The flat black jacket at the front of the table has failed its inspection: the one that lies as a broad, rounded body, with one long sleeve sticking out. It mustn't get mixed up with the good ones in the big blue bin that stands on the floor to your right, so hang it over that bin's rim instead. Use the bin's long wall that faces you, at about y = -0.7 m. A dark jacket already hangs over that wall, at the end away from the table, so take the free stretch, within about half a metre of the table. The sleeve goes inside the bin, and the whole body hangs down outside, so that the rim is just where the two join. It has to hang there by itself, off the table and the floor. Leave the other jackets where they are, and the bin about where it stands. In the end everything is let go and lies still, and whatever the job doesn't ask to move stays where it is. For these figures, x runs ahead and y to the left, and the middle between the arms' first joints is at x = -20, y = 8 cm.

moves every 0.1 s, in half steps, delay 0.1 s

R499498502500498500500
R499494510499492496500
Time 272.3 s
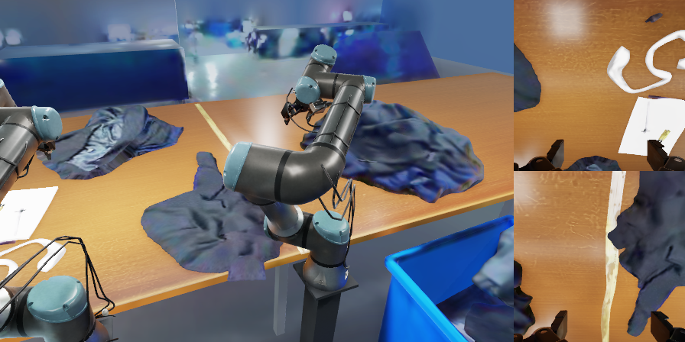C529 R533615555482587546407501463087 L329615475483588545407500464088

R498490523497482490500
R496482541496470486500
R493478561494456481500
R488476583492442474500
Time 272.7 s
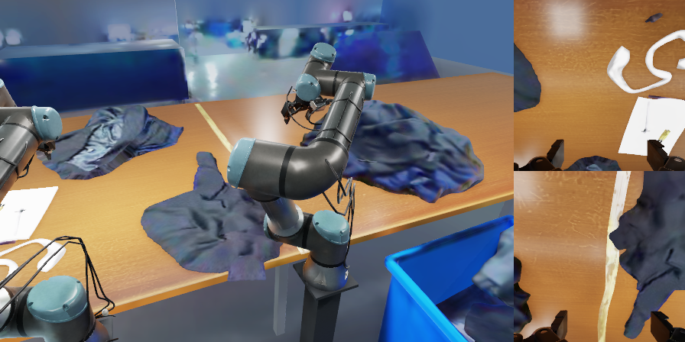C529 R532614559482588544411504455087 L329615475483588545407500464088

R480478605492430470500
R469486627491418465500
R454496649490406463500
R435512668489396458500
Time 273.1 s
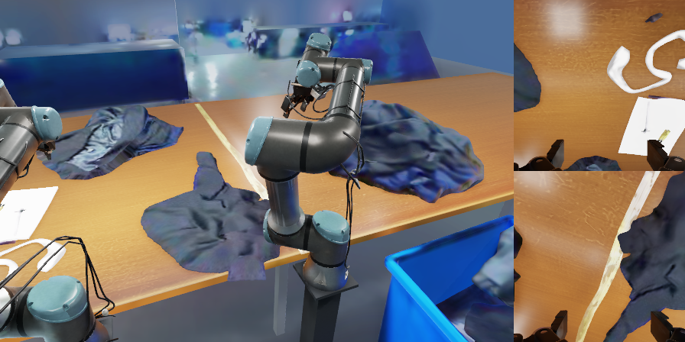C529 R530611571481592535429512430087 L329615475483588545407500464088

R412532685487386457500
R387556698488378456500
R359582703486370455500
R382572656490400467500
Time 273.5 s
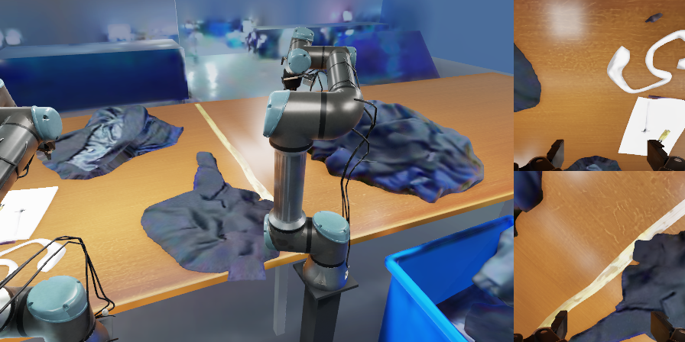C529 R519615594485596522472517405087 L329615475483588545407500464088

R359594654488396466500
R336618648488390466500
R364598616490414473500
R337626617489402471500
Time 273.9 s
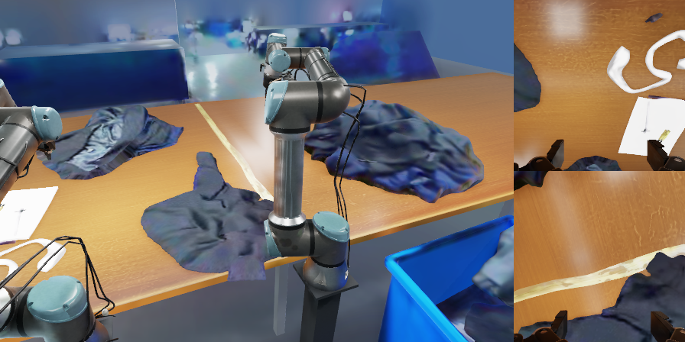C529 R502627612492599512518513402087 L329615475483588545407500464088

R309652609487394470500
R344626583490414475500
R316654578488404475500
R297676565486398472500
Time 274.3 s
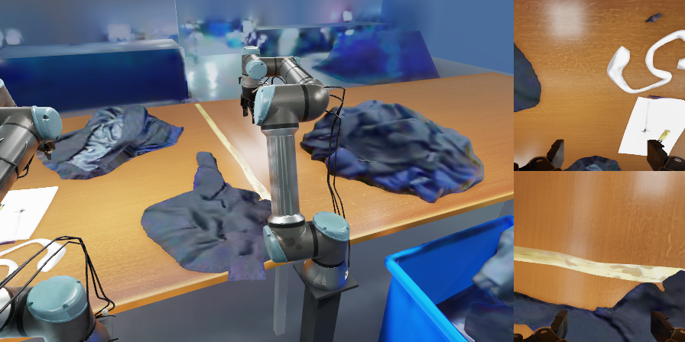C529 R483642624500600505555505416087 L329615475483588545407500464088

R336646547491420478500
R316668535489412477500
R305684519487408476500
R344650509489426482500
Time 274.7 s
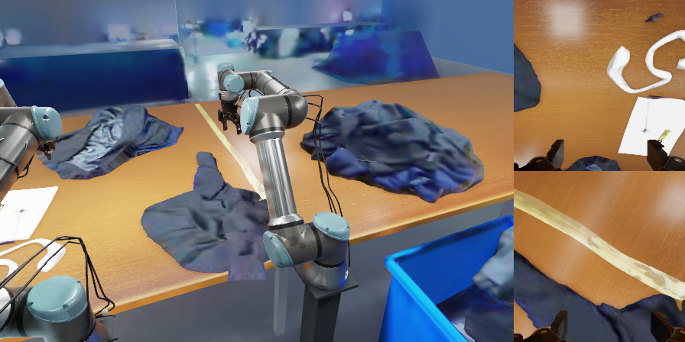C529 R461662630508600502581494442087 L329615475483588545407500464088

R334666497486422478500
R334672485486420478500
R331682473486418478500
R337680462486420478500
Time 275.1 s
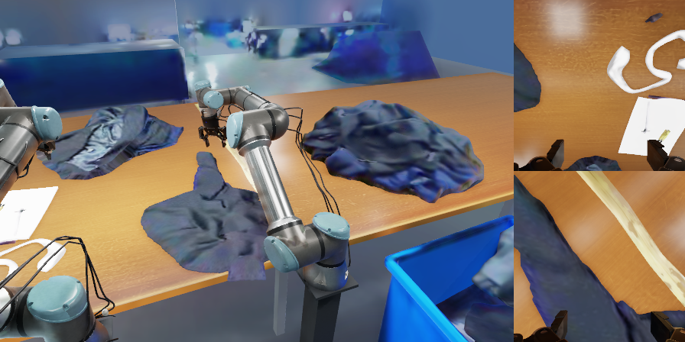C529 R441682630517599501595484473087 L329615475483588545407500464088

R356664458488428481500
R383638459489442483500
R416602469491458488500
R447566477494472492500
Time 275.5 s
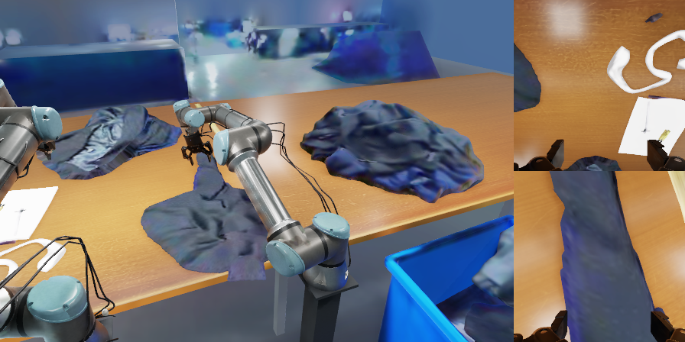C529 R424701625524597502597476501087 L329615475483588545407500464088

R470538488498484495500
R486520493499492497500
R492510497
R496506499
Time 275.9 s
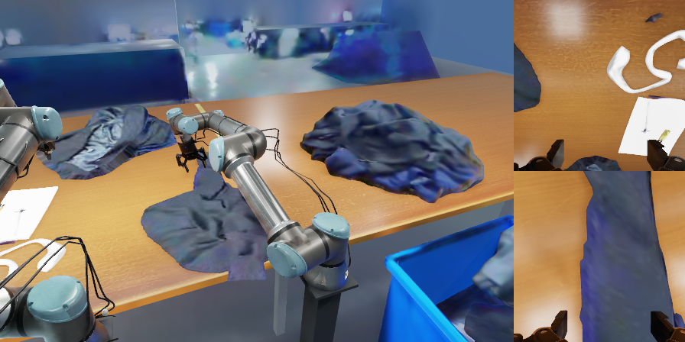C529 R421705624526597502596474508087 L329615475483588545407500464088

R497504501
hold
hold
hold
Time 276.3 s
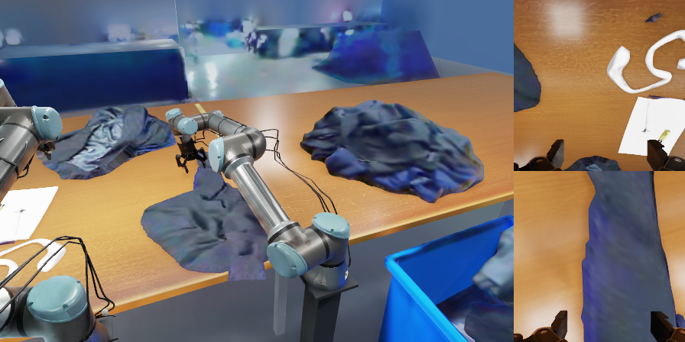C529 R420705624526597502596474508087 L329615475483588545407500464088

hold
hold
R499510496500500500486
R498522493500498500486
R497526490500498500486
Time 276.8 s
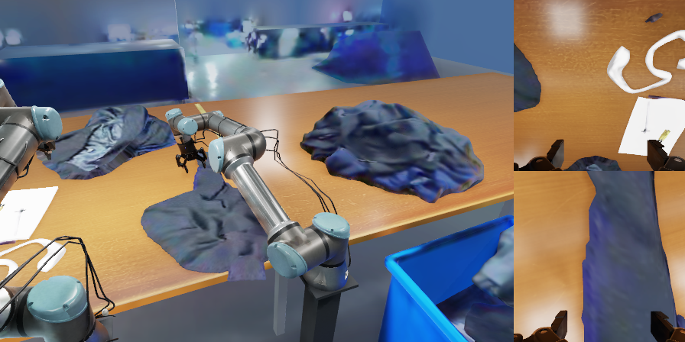C529 R420706624526597502596474508087 L329615475483588545407500464088

R496534488
R496534488500498500482
R496532488500498500486
R497532490500498500486
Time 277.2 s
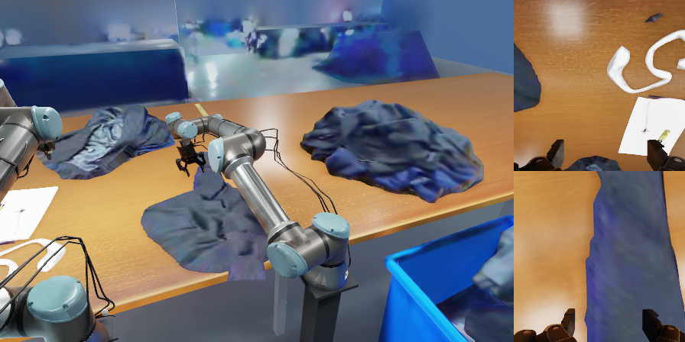C529 R420711622526597502596474509073 L329615475483588545407500464088

R498530493500500500486
R499526496
R501522498
R501516498500500500460
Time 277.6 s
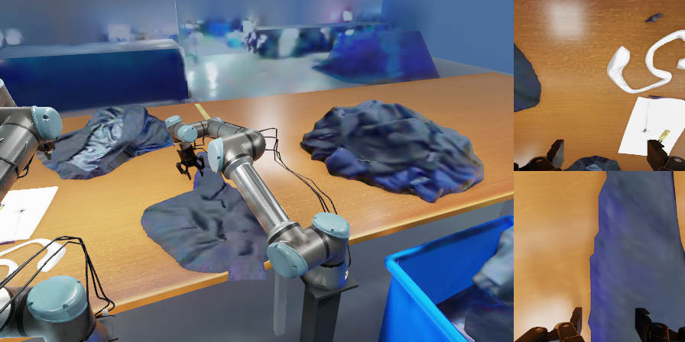C529 R419714622526597503596474509059 L329615475483588545407500464088

R501512498500500500460
R501508498500500500460
R501506498
R501504498498500499460
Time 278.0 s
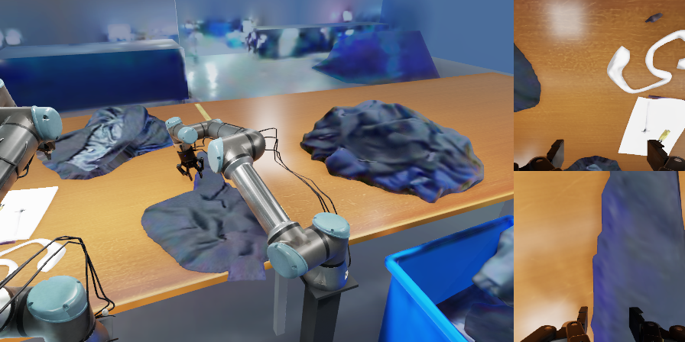C529 R419715622525597503596475509034 L329615475483588545407500464088

R503504497498500499466
R505504498498500499480
R503502499498500499480
R503502499500500500484
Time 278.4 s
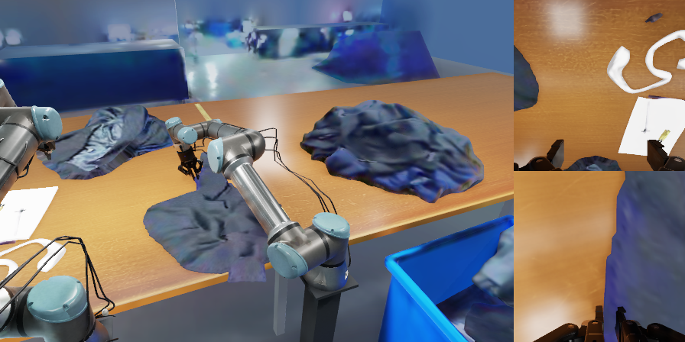C529 R419715622525597503596474509015 L329615475483588545407500464088

R503502499500500500484
R503502499500500500484
hold
hold
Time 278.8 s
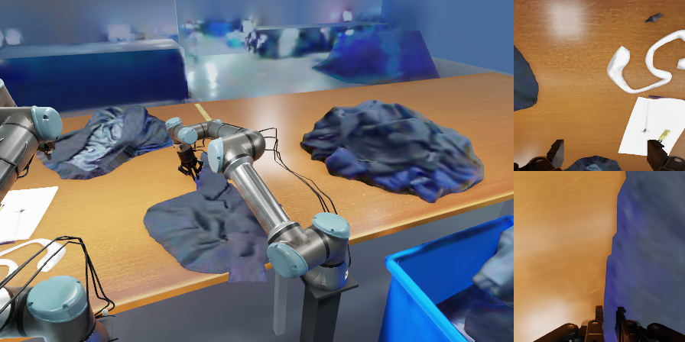C529 R419716621525597503596474509015 L329615475483588545407500464088

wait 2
R500486500
R501474498
R501464496
R501452498
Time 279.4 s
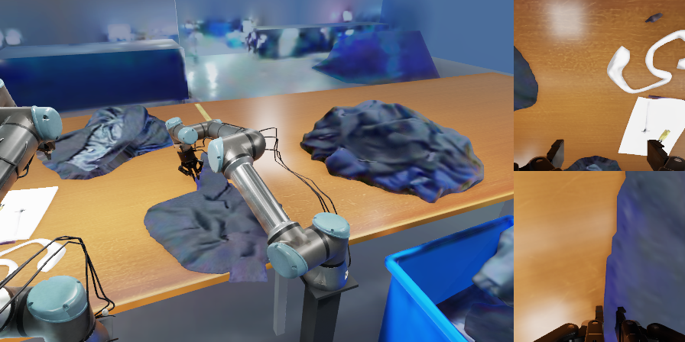C529 R420715621526597502596474509015 L329615475483588545407500464088

R499446497
R498454499
R498452499
R496452499
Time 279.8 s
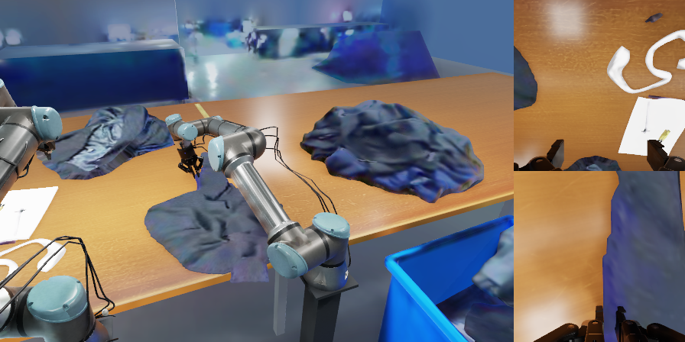C529 R420710621526597502596474510015 L329615475483588545407500464088

R497446497
R497442497
R497440497
R496452499
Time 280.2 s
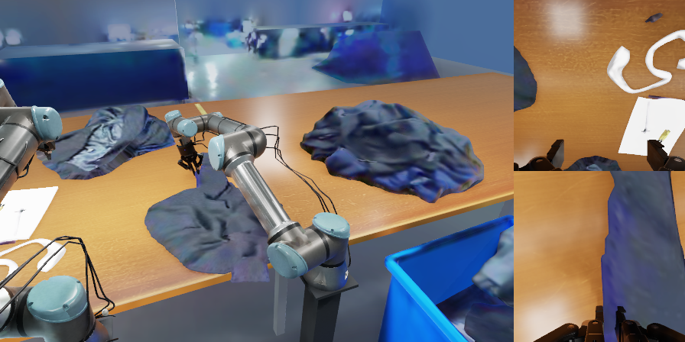C529 R420705620526597502596474510015 L329615475483588545407500464088

R496464499
R496474501
R496482501
R496486501
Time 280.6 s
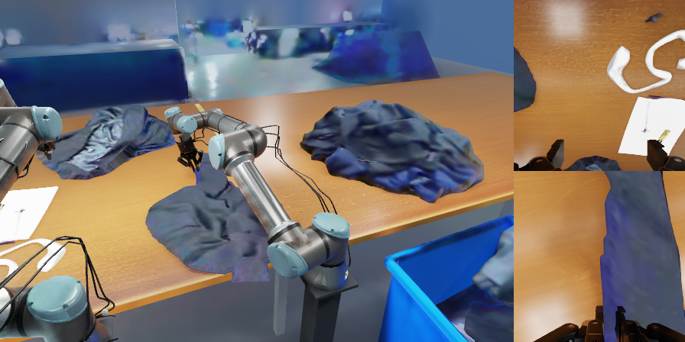C529 R420702620526597502596474510015 L329615475483588545407500464088

R496486501
R496488501
R496492501
R497496501
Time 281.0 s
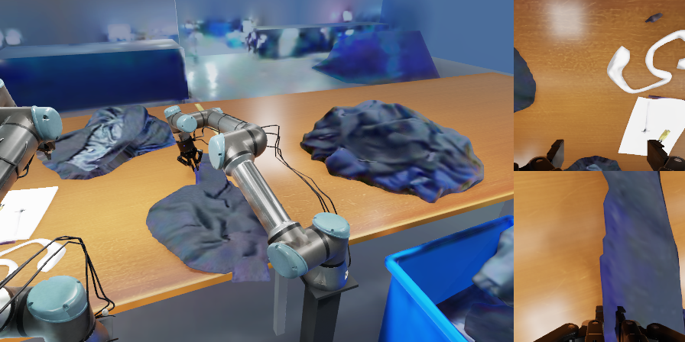C529 R420701620526597502596474509015 L329615475483588545407500464088

hold
hold
hold
R501492498
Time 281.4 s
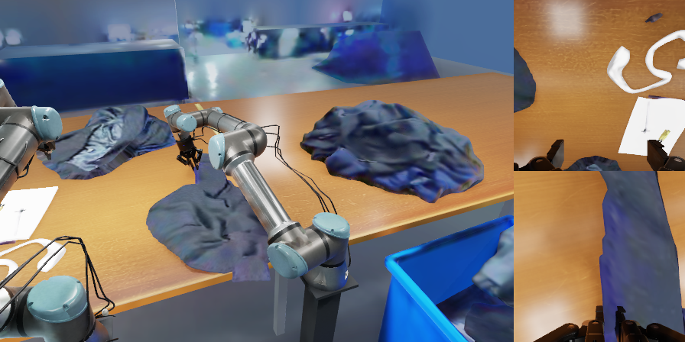C529 R420700620525597503596475509015 L329615475483588545407500464088

R498462495506506502490
R491414488512512502490
R486354480521522505490
R485294465529530508490
R485236450538538513490
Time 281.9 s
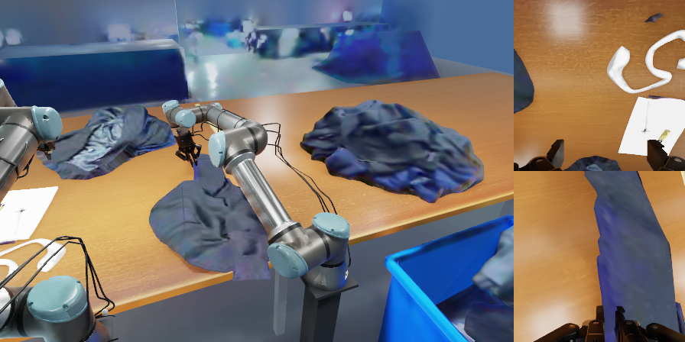C529 R418688619524597507597476502013 L329615475483588545407500464088

R490278456532532511490
R498242440536538517488
R507210418540544520489
R510264429532536518489
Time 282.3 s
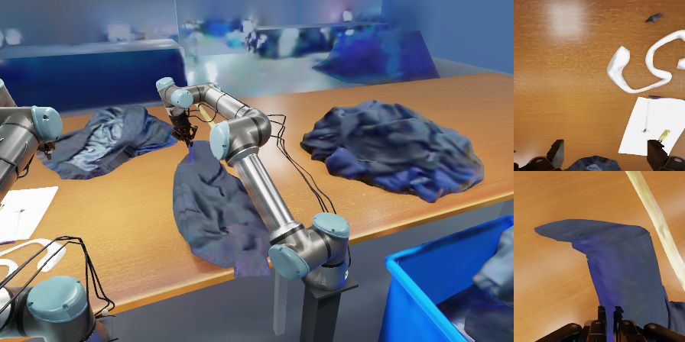C529 R417658613520596518597482484010 L329615475483588545407500464088

R523220404538544524490
R520292424528532518490
R536246398534540524490
R530308419525532519490
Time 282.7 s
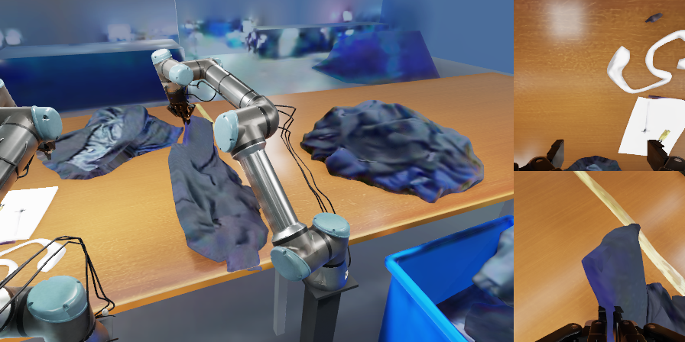C529 R419627603516594529594495467010 L329615475483588545407500464088

R550256388533540528490
R542312411526532524490
R564262376533540533490
R553320402525530526490
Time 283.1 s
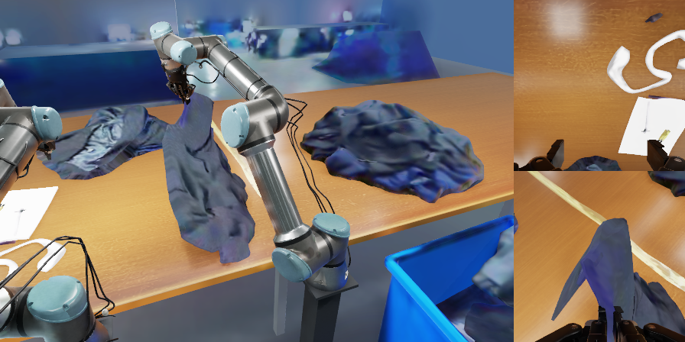C529 R424601591511592539588509453010 L329615475483588545407500464088

R578278368531540534490
R563330397522530527490
R590294364528538535490
R571344393520530528490
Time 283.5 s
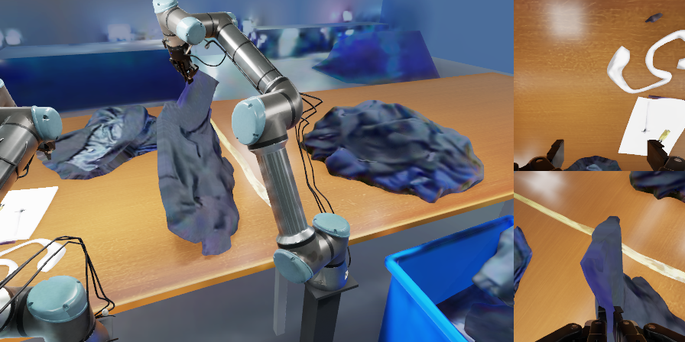C529 R432576577506588548578526443010 L329615475483588545407500464088

R599314363525536536490
R624296340527540543490
R604334367523534538490
R623326352523536542490
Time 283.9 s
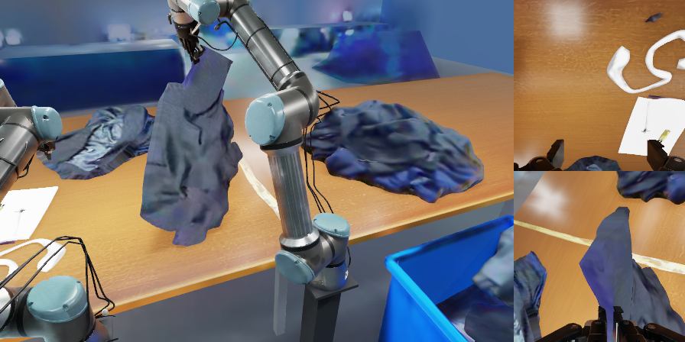C529 R444553560501582557563543436010 L329615475483588545407500464088

R633334349523536544490
R607374381517528536490
R612380378517528538490
R607394387515524535490
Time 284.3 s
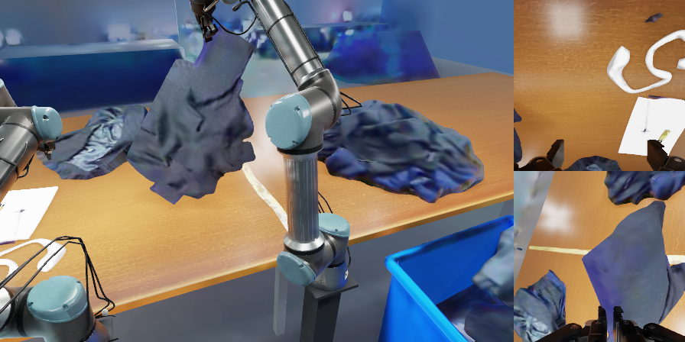C529 R458535544495577564546558433010 L329615475483588545407500464088

R599408397514522532490
R581428418510518525490
R555454445507512517490
R534474469503508510490
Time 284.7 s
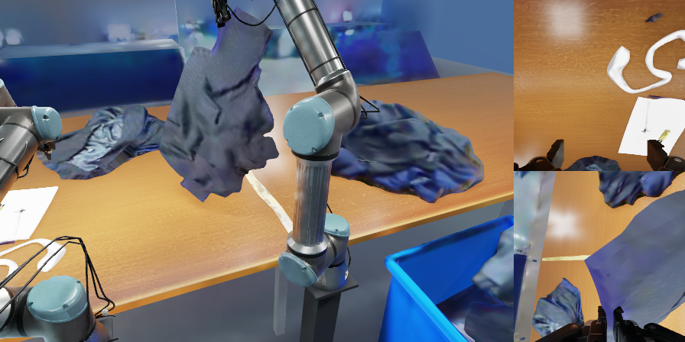C529 R469524533492573568532567433010 L329615475483588545407500464088

R518488485502504505490
R509494493
R503498497
hold
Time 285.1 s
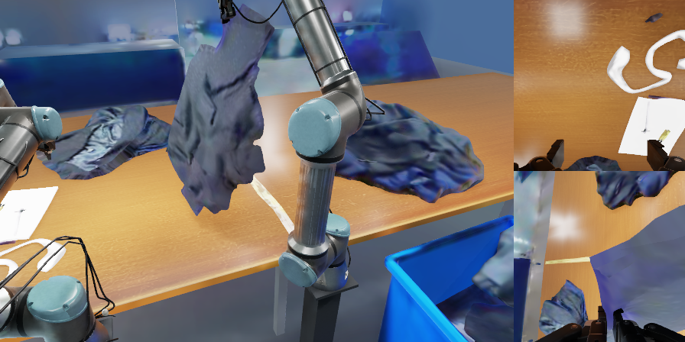C529 R471523530491572569530568433010 L329615475483588545407500464088

hold
hold
hold
hold
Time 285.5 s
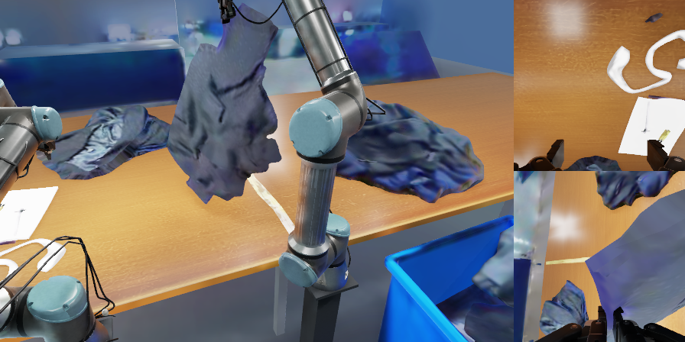C529 R471523531491572569530568433010 L329615475483588545407500464088

hold
R499500497498498499490
R495500485499492497490
R487500466498484495490
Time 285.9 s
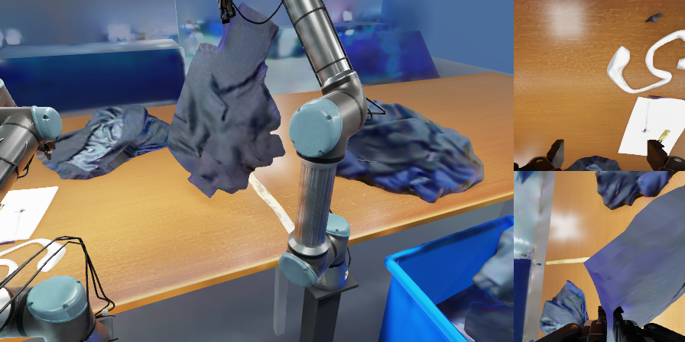C529 R471523530491572569530568433010 L329615475483588545407500464088

R480500442497472490490
R473498414496460486490
R469498388495448483490
R468498360496436480490
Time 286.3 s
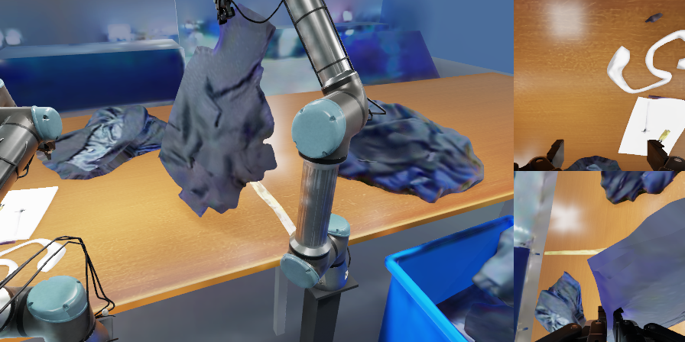C529 R468523523486573567541566437010 L329615475483588545407500464088

R471500335496424475490
R477500312498412474490
R486500290500400470490
R499500271502390469490
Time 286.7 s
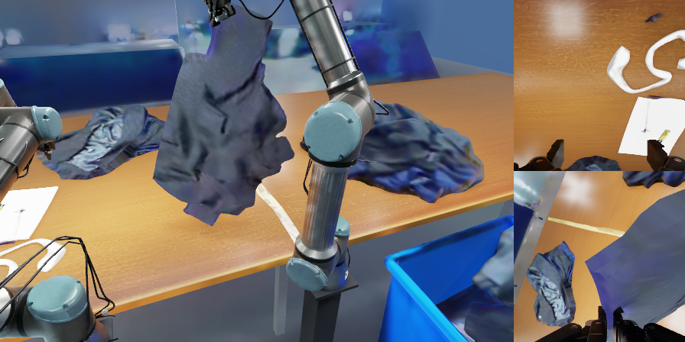C529 R464523503473576559566559453010 L329615475483588545407500464088

R518500254503382467490
R539502242507374468490
R540502300506402477490
R560502297508396477490
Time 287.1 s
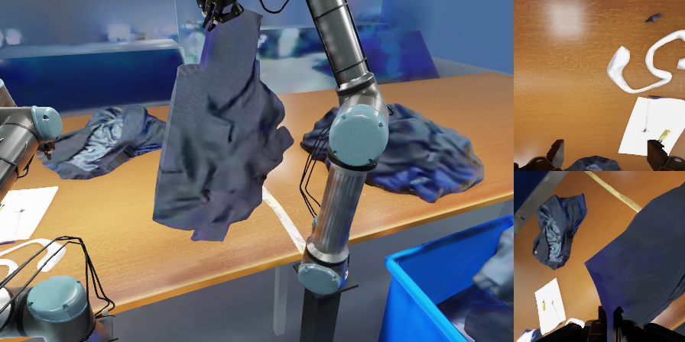C529 R466523474458580543587549492010 L329615475483588545407500464088

R583502292510388478490
R611504274512372477490
R597502320510396482490
R621504316512386483490
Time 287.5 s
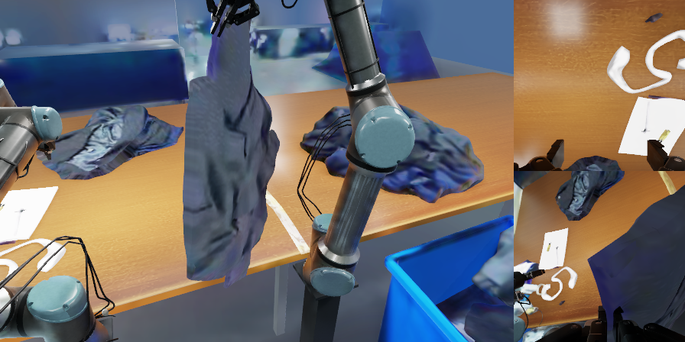C529 R476523449450583524585541535010 L329615475483588545407500464088

R648504319516378484490
R684506312517362487490
R654504355514388490490
R680506361515380493490
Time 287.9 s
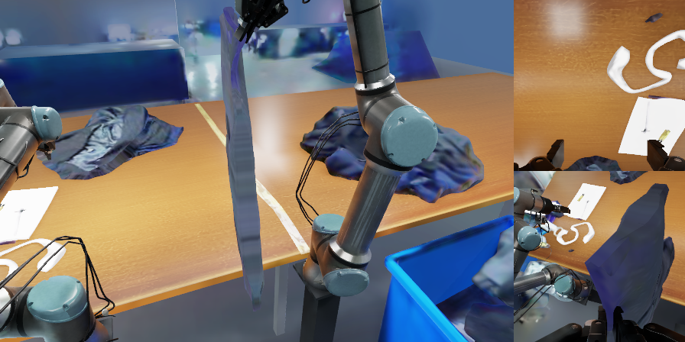C529 R493524427448586503559533574010 L329615475483588545407500464088

R702506376515374495490
R736506383516358497490
R693506413513386500490
R713506430512380502490
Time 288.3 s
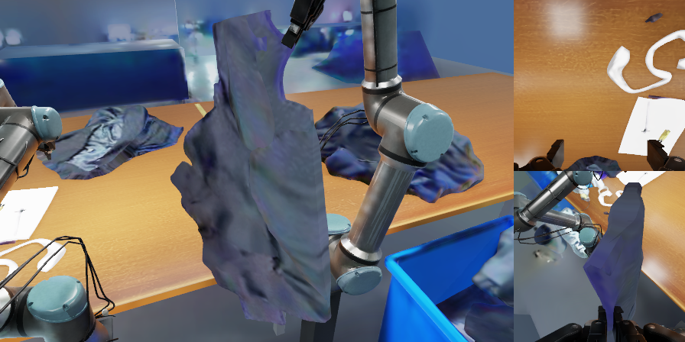C529 R517525412454587483514526595010 L329615475483588545407500464088

R726506452511374506490
R753508472510362508490
R704506486506390506490
R714506507506384508490
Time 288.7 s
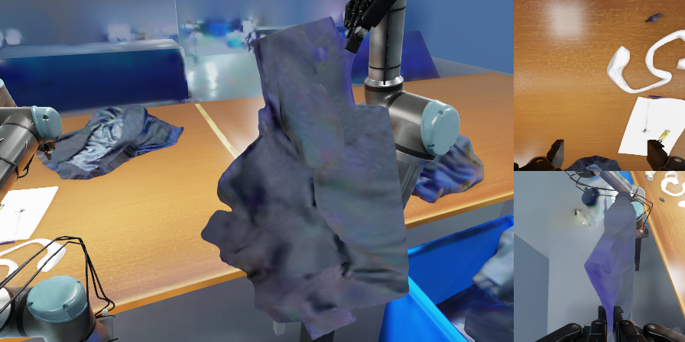C529 R543526406466588466464522591010 L329615475483588545407500464088

R717506527503382510490
R732508551502372513490
R739508575499366515490
R733510596497366516490
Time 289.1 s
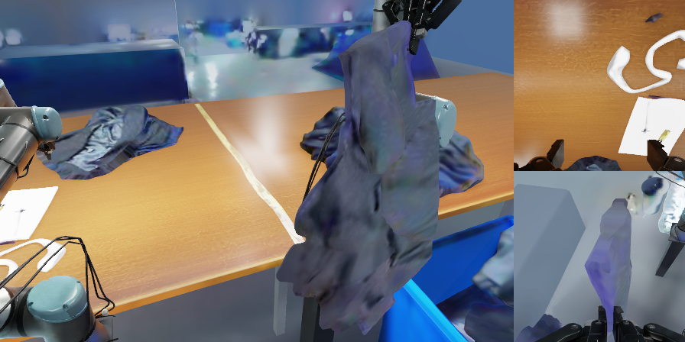C529 R569526409483587454424518563010 L329615475483588545407500464088

R719508612493368514490
R699508627491376514490
R678508634489384513490
R655508639487392512490
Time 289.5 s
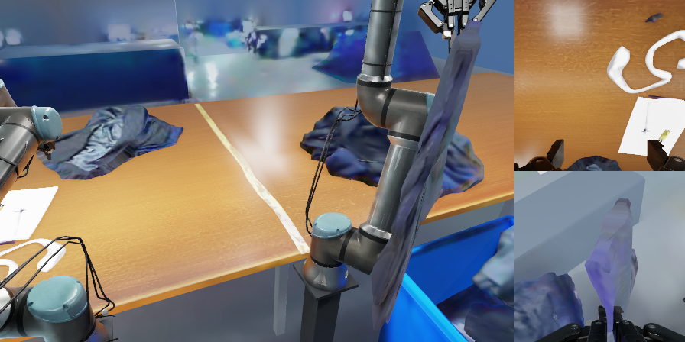C529 R595527422504585448402514514010 L329615475483588545407500464088

R633508635488402511490
R610506627488414511490
R591506616488426509490
R571504601489438507490
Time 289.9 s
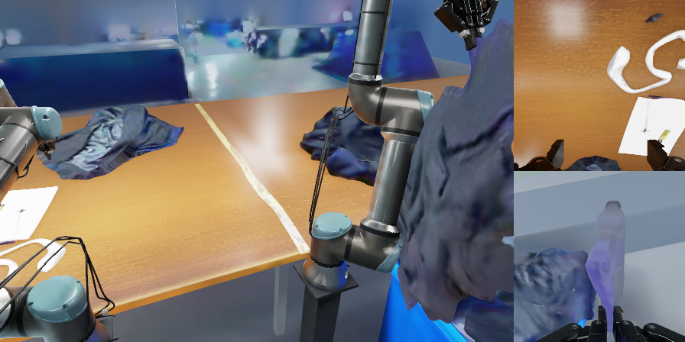C529 R611528438521583449404509474010 L329615475483588545407500464088

R554504582490452505490
R537502559493466502490
R522502540496478501490
R514502522498488499490
